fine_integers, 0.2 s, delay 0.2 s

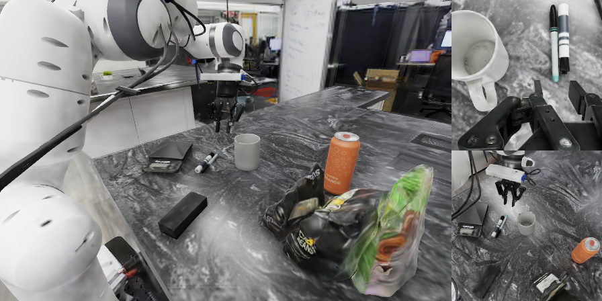R 548 115 95, -42 -16 -90, -34 94 -1, 35. Camera 11 -383 385, 66 60 -45, 66 -75 -4
54839,11488,9506,4563,-26471,1260,3535

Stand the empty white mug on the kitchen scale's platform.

55122,4514,13984,5381,-29054,514,3562
